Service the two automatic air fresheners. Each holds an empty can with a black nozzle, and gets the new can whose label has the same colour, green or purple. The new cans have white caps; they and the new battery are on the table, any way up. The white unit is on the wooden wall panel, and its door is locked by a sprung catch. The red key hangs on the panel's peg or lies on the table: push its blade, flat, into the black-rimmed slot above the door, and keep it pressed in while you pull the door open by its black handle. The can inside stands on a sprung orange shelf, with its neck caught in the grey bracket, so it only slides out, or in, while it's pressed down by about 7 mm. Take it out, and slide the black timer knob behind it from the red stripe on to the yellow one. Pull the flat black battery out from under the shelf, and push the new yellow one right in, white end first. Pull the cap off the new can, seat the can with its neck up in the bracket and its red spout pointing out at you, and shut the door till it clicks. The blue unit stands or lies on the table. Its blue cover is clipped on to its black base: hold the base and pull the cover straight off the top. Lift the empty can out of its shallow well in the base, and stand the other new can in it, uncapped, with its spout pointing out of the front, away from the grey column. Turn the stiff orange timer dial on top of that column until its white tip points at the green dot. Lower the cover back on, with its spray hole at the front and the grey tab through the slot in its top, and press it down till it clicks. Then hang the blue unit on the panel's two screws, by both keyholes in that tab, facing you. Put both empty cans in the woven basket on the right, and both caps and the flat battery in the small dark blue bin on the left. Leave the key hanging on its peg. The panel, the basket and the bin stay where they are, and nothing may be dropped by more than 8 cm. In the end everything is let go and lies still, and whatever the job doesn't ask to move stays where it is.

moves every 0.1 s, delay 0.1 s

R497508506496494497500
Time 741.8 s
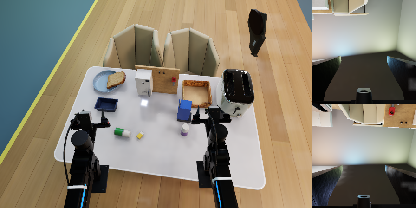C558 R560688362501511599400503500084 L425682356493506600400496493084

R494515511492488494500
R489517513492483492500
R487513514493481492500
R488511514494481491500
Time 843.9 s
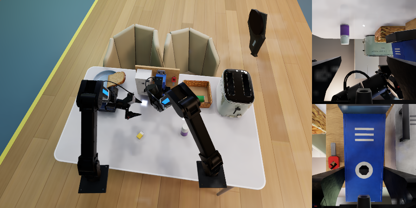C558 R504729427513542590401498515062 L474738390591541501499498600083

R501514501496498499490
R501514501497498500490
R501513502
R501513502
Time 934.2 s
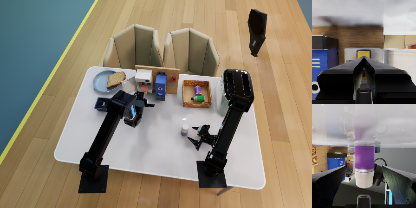C558 R549765362419530550448501415071 L476755424513534593401500514000

R498497498
R498497498
R498497498
R499498499
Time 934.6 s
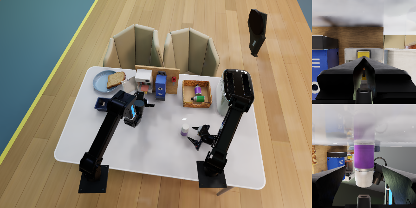C558 R548765361418529549448500414071 L476755424513534593401500514000

hold
hold
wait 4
R497501502 L500497485498505501514
R493503503 L499495471495510502512
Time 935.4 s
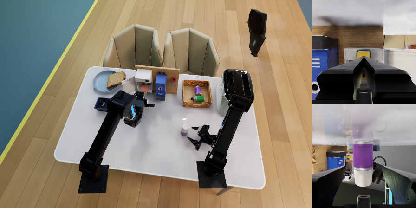C558 R548764361418528550448499415071 L475755422514535593401500515003

R493504504 L501492470496511502508
R493504505 L501491470497512501512
R494504506 L500491466496513502512
R494505506 L500492469496512502507
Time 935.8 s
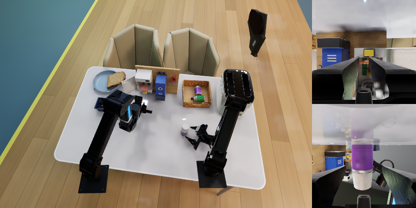C558 R545765362417527549449499414071 L475753410525541587404499528019

R491506508 L501491469496512502513
R488507510 L500492466495513502513
R488506511 L500492469496512501507
R493504509 L501492468496512501513
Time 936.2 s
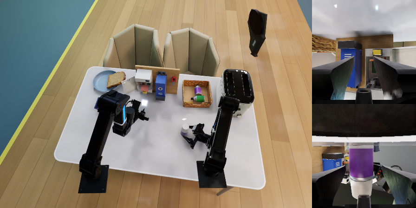C558 R540767365417528548450499414071 L474750397537548579409500543035

R497503506 L500492465496513502512
R499503504 L501493468496513502506
R500503503500501499460 L500493467496513502513
R501502502500501499460 L500493464495513502513
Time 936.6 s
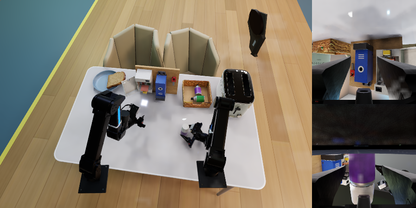C558 R538767367417528548449499414057 L473747383549554569418501557053

R501502501499501499460 L500495466495512502507
R501494500499501499460 L500495466495513502513
R500485500499501499460 L499495463494514502512
R500481501501500499460 L500495465495513502506
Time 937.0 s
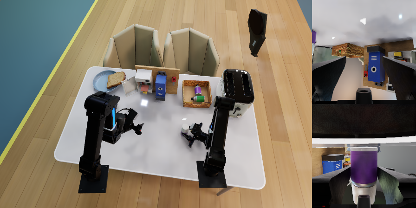C558 R538766366417529548449497414047 L472744371556558559426504568068

R486485503502495498490 L501498479497508501500
R471490503502490497490 L500500492498503501500
R476494502502492497490 L500500498
R477498502501493498490 L500500498
